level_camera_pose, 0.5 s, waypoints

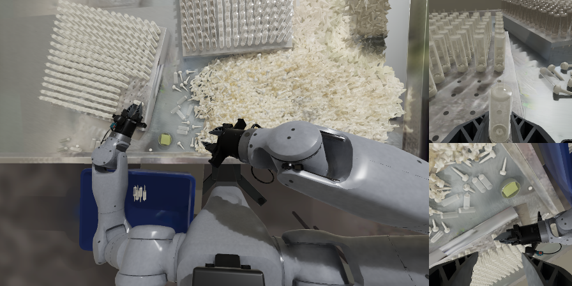R -52 432 -7, -70 71 9, -52 -42 -74, 35. L -380 636 135, 24 37 89, 96 0 -26, 17. Camera 713, -7 100 -5, 100 7 0
R487608248430571509448458426035 L405659284524537589596500474017

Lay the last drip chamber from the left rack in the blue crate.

R487608248430571509448458426036 L404646281524537589596500474000
